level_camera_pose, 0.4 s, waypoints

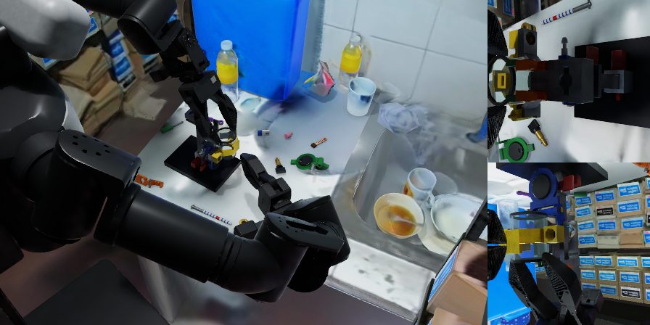R 2 930 820, -49 0 87, 5 -100 3, 0. L -42 910 873, 41 87 -28, 57 0 82, 52. Camera 1068, 0 76 65, 100 0 0
R500733455451500587505400503000 L490727468541587472557500582052

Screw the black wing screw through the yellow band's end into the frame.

R511740456471514595545415526042 L490727468542587472557500582010
